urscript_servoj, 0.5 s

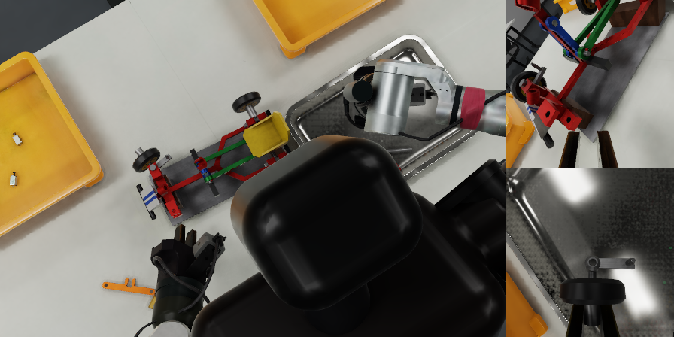R joints -20 -59 31 -114 -28 72 78, 287 -322 61, 24 -14 -96, -84 46 -28, 14. L joints -8 56 -58 -117 -60 32 39, 234 124 84, 72 -45 -53, -70 -47 -54, 16. Camera 89 63 1285, 15 -9 -98, -53 -85 0
servoj([-0.3425, -1.0270, 0.5407, -1.9893, -0.4812, 1.2636, 1.3687]) # right
rq_move(182) # right
servoj([-0.1461, 0.9720, -1.0145, -2.0500, -1.0549, 0.5617, 0.6804]) # left
rq_move(173) # left

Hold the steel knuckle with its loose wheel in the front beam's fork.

servoj([-0.3453, -1.0144, 0.5500, -1.9671, -0.4683, 1.2467, 1.3635]) # right
rq_move(255) # right
rq_move(174) # left
